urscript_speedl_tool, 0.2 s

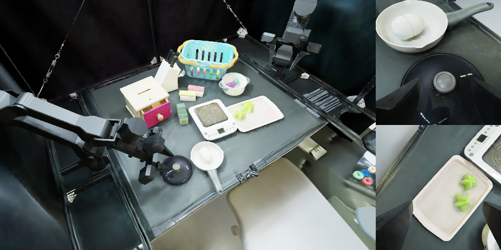R 330 442 633, -21 87 -44, -90 0 44, 66. L -62 623 347, 78 62 -4, -5 0 -100, 48. Camera 683, 0 78 63, 100 0 0

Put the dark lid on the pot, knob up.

speedl(in_tool([0.000, 0.000, 0.000, 0.00, 0.00, 0.00]), a=5) # right
rq_move(56) # right
speedl(in_tool([-0.030, -0.005, 0.079, 0.00, 0.00, 0.00]), a=5) # left
rq_move(115) # left
